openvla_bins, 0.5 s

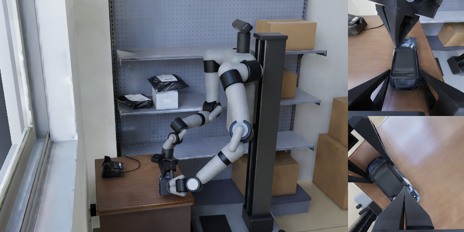R -50 284 1830, -16 99 5, -86 -17 47, 0. L -19 326 1771, -14 21 97, 99 -4 16, 67. Camera 935, 0 -94 -34

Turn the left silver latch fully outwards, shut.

127 127 130 123 62 107 0 128 128 128 128 128 128 163
